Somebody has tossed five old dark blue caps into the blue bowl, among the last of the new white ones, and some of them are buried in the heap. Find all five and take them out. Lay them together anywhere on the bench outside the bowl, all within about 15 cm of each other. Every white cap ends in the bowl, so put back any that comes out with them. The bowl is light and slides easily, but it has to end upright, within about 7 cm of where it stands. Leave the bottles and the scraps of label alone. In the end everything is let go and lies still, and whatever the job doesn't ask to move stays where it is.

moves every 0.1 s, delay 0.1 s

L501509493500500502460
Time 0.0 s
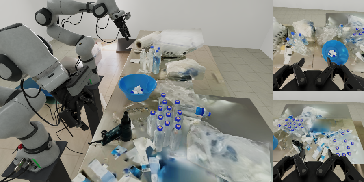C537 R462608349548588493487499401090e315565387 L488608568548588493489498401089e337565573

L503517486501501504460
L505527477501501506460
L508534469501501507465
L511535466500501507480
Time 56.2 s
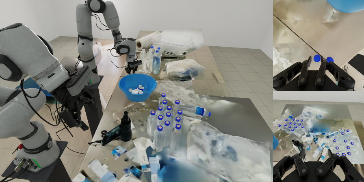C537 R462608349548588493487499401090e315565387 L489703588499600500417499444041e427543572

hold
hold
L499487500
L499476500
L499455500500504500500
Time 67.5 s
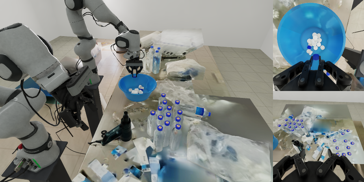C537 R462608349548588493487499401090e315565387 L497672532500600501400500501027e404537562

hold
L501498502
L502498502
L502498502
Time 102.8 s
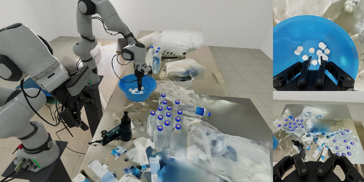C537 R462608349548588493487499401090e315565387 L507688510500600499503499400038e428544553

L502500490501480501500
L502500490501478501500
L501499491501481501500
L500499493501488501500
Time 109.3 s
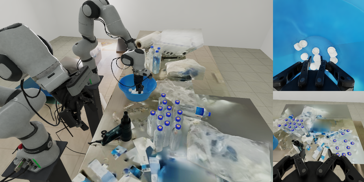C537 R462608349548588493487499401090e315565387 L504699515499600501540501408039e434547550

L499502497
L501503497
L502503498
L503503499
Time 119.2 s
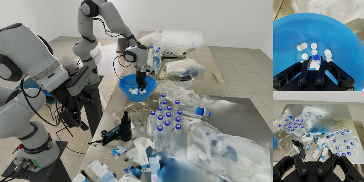C537 R462608349548588493487499401090e315565387 L509692514499600500545500411039e432546552

L486492500
L487492501
L488493501
L488492501
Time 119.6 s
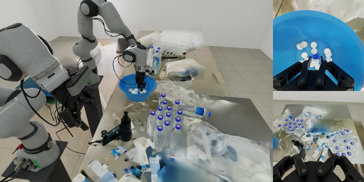C537 R462608349548588493487499401090e315565387 L508692514499600500546500411039e431545552

L489493501
L492494501
L496496502
L500499502
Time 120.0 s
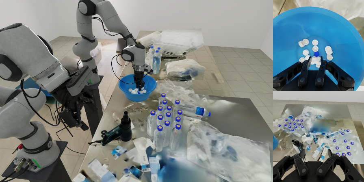C537 R462608349548588493487499401090e315565387 L505690514499600500548500412039e428544553

L502501501
L503503501
L503503501
L503503501
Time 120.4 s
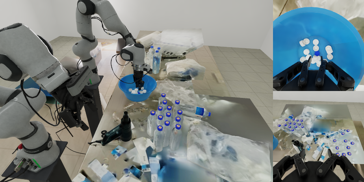C537 R462608349548588493487499401090e315565387 L504690514500600500548500412039e427543553

L503503500
L503503500
L503503500
L503503500
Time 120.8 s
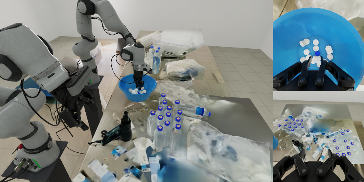C537 R462608349548588493487499401090e315565387 L504690514500600500547500412039e427544553

L503503500
L503503500
L503502500
L503501500
L503500500
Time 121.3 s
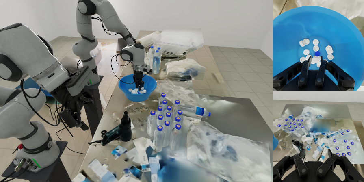C537 R462608349548588493487499401090e315565387 L504690514500600500547501412039e428544553

L503499500
hold
hold
hold
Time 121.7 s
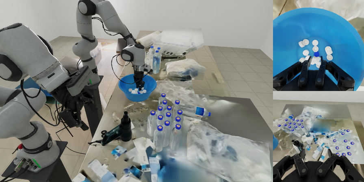C537 R462608349548588493487499401090e315565387 L505690514500600500547500412039e428544553

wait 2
L500501502500492501500
L503502503500485501500
L503504503500484501500
L504507502500486500500
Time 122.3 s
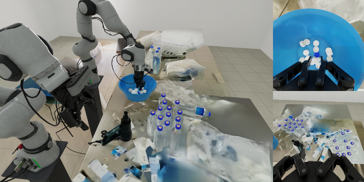C537 R462608349548588493487499401090e315565387 L506691515500600500554500416039e429544553

L502509500499492500500
L501510498499495500500
L501509497
L501509497
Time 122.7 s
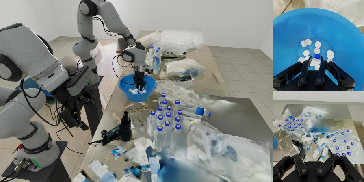C537 R462608349548588493487499401090e315565387 L506693516499600501561501421039e430545552

L501509497
L501507497
L501508497
L502509497
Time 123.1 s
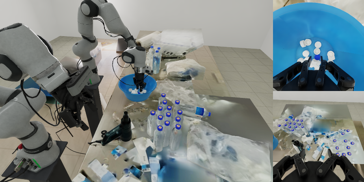C537 R462608349548588493487499401090e315565387 L506695516499600501562501421039e432546551

L502508496
L502508497
L501509497
L501508497
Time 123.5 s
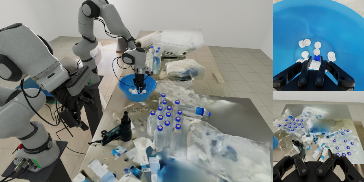C537 R462608349548588493487499401090e315565387 L506698516499600501562501422039e434547551

L501508497
L501509497
L501507497
L501508497
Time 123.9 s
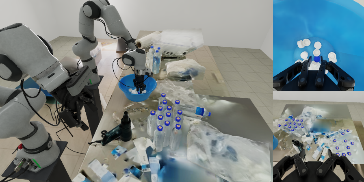C537 R462608349548588493487499401090e315565387 L506700516499600501562501422039e435548550

L502509497
L502507497
L502505497
L501502497
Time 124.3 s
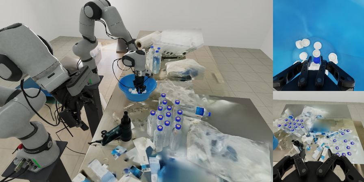C537 R462608349548588493487499401090e315565387 L506702516499600501562501422039e437549549

L501500497
L500500498
L500500498
L499500498
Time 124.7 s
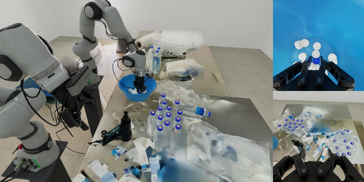C537 R462608349548588493487499401090e315565387 L507703515500600500562501422039e438549549

L498500498
L498500498
L498500498
L498500499
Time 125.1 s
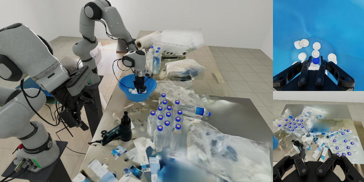C537 R462608349548588493487499401090e315565387 L507703515500600500562500422039e437549549

hold
hold
hold
hold
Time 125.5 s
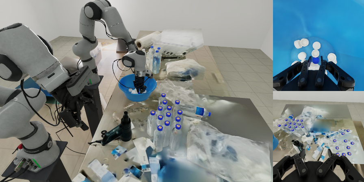C537 R462608349548588493487499401090e315565387 L507703515500600500563500422039e437549549

L498500500
L497500499
L497500499500501500460
L497500499500501500460
L498500500500501500461
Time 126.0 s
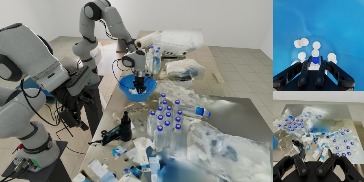C537 R462608349548588493487499401090e315565387 L507703515499600500563500422033e437549549

L498500500500501500473
L498500501500501500473
L498500501500501500473
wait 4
L498490501
L498480501
L498464501500503500490
L498449501500506500490
L494440506500514501490
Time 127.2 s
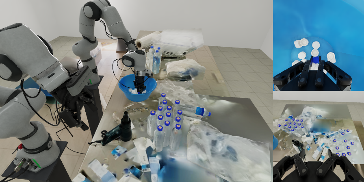C537 R462608349548588493487499401090e315565387 L507700514500600500561500421027e435548549

L492437510500520501490
L486443519500523501490
L482450528500524500490
L478459537500525500490
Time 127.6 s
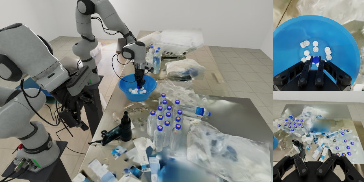C537 R462608349548588493487499401090e315565387 L506685515500600500544500410027e425543554

L476464542501525501490
L479470537501521501490
L483475529501515500490
L487480521500511500490
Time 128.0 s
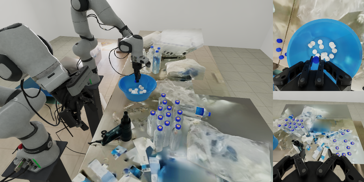C537 R462608349548588493487499401090e315565387 L501677525500600500521500402027e414539560

L490484517501508500490
L492486516501507501490
L493486516501506501490
L494486517501506500490
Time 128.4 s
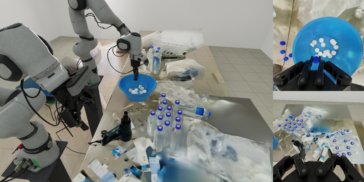C537 R462608349548588493487499401090e315565387 L499675528500600499512499401027e410538562

L494485516501505500490
L495486514501503500490
L496487512
L497489511
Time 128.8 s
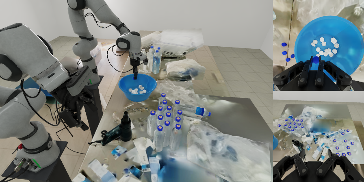C537 R462608349548588493487499401090e315565387 L498674529500600499508499400027e408538563

L497490510
L497490510
L498491509
L499493506
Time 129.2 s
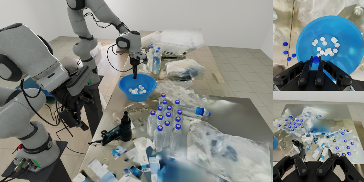C537 R462608349548588493487499401090e315565387 L498673531499600499508499400027e406538564

L499496503
hold
hold
L501502500
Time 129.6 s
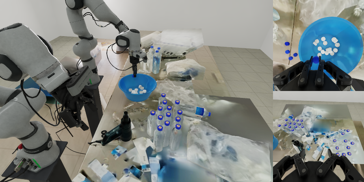C537 R462608349548588493487499401090e315565387 L497671532499600499508499400027e404537565

L502502501
L502502501
L502502500
L502502500
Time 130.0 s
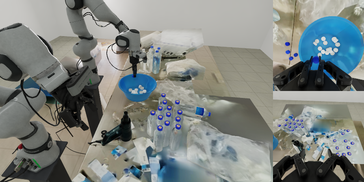C537 R462608349548588493487499401090e315565387 L497671532500600500507500400027e404537565

L502502499
L502502499
L502502499
L502502499
L502502499
L502502499
L502501499
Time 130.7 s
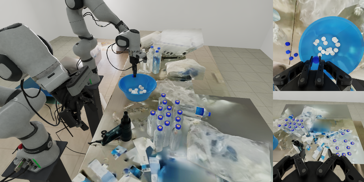C537 R462608349548588493487499401090e315565387 L497671532500600500507500400027e404537565

L502501499
L502500499
L503500499
L503499499
L503499499
L502499499
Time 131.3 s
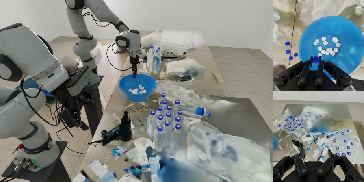C537 R462608349548588493487499401090e315565387 L497671532499600500507500400027e404537564

hold
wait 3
L502499511
L505498522
L506497536
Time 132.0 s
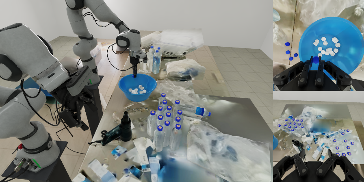C537 R462608349548588493487499401090e315565387 L498671533500600500508500400027e405537565

L507495546
L506494549
L503494550
L500493549
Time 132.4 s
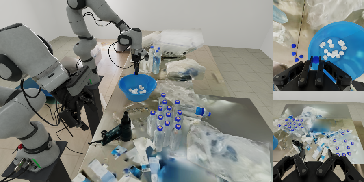C537 R462608349548588493487499401090e315565387 L501671545500600501509501400027e405537566

L497492549
L494494549
L491496549499503500490
L489498547498503500490
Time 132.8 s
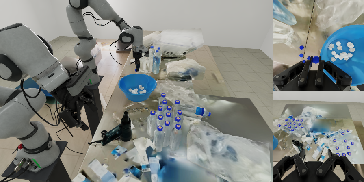C537 R462608349548588493487499401090e315565387 L503671560500600502509502400027e405537568

L488510540498503500490
L487522533498502500490
L488532527
L490542517
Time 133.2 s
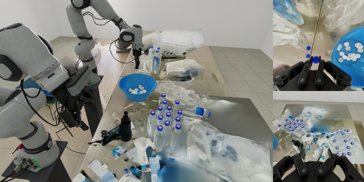C537 R462608349548588493487499401090e315565387 L502674572500600501510501400027e406538570

L492549510
L494546504
L494546500
L495545499
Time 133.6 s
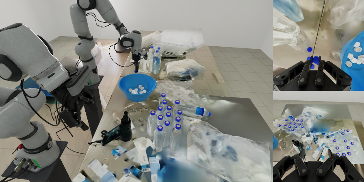C537 R462608349548588493487499401090e315565387 L501686576500600502508502400027e416539569

L495541497497501500490
L495537496
L496528495
L497520495
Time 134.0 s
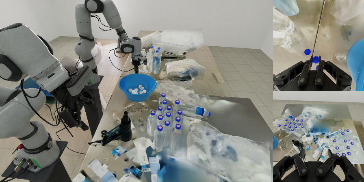C537 R462608349548588493487499401090e315565387 L500698577499600502508502400027e428542567

L498511497
L499505498
L500501498498500499514
L500500498498500499511
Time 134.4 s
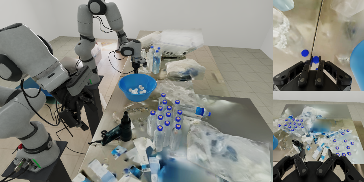C537 R462608349548588493487499401090e315565387 L500703576499600502507502400027e432544566

L499499498498500499511
L499499498498500499507
L499499498
L499499498
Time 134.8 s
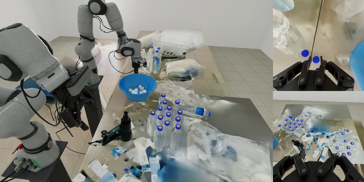C537 R462608349548588493487499401090e315565387 L500703576499600502507502400038e432544566

L498500498
L498500498
L498500498
L498500498
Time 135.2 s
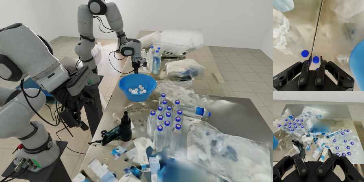C537 R462608349548588493487499401090e315565387 L500703576500600501507501400038e432544566

L497500499
L497490499
L497480500
L498461501500500500532
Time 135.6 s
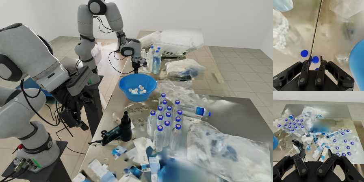C537 R462608349548588493487499401090e315565387 L500703575500600500507500400038e431544566

L497443501500500500532
L496427502500499501532
L495419503500499500521
L495418505501499500509
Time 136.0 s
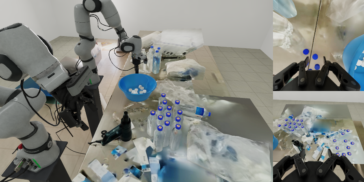C537 R462608349548588493487499401090e315565387 L501692574500600499506499400065e422541568

L494421507
L494431509503498500500
L495440512504498501500
L495459513504498501500
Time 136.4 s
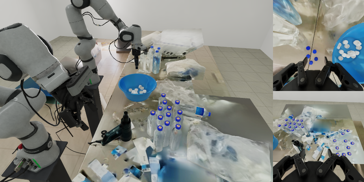C537 R462608349548588493487499401090e315565387 L501671572500600496505496400070e403537571

L496475514505498501500
L496487515505497501500
L496492515505497502500
L496493515505497502500
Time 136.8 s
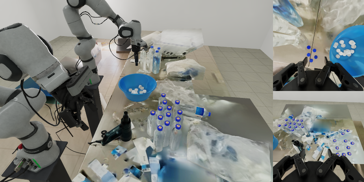C537 R462608349548588493487499401090e315565387 L501665572501600495505495400070e397537572

L496493515505498502500
L497492514505498501500
L499492510503499500500
L499494506
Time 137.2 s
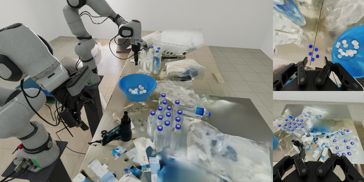C537 R462608349548588493487499401090e315565387 L500664575499600499507499400070e397537572

L499496502
hold
hold
L499502498
